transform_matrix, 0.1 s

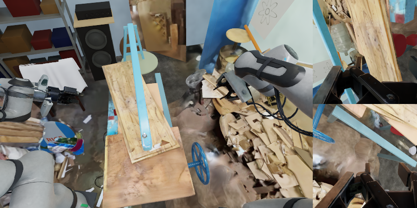R 521 -260 286, 21 44 -87, 65 61 46, 51. L 490 461 194, 37 -73 -57, 0 61 -79, 77. Camera -111 -18 940, 63 7 -77, 11 -99 0
right matrix: -0.734 0.646 0.209 0.521 0.660 0.607 0.442 -0.260 0.159 0.463 -0.872 0.286; gripper: 0.051
left matrix: -0.931 -0.002 0.366 0.490 -0.290 0.614 -0.734 0.461 -0.223 -0.790 -0.572 0.194; gripper: 0.077

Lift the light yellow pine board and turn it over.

right matrix: -0.648 0.733 0.208 0.556 0.708 0.480 0.518 -0.227 0.280 0.483 -0.830 0.279; gripper: 0.046
left matrix: -0.931 0.024 0.365 0.520 -0.310 0.476 -0.823 0.462 -0.194 -0.879 -0.436 0.173; gripper: 0.078
